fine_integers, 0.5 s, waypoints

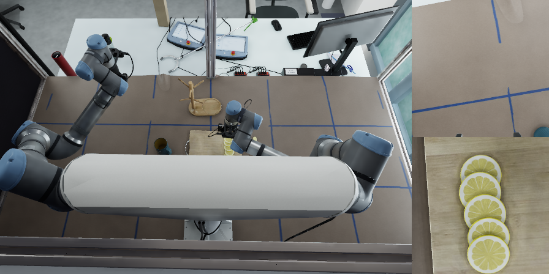R 499 -123 75, -1 1 -100, 12 99 1, 76. L 650 486 373, 0 1 -100, -17 -99 -1, 60. Camera -189 -13 1516, 42 2 -91, 1 -100 -2
49917,-12315,7462,-1830,-31306,-94,7641,64987,48612,37302,-31193,2701,18,5984

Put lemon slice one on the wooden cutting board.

48681,-12362,3203,-1819,-31310,-109,7593,64975,48525,37440,-31197,2692,5,6005
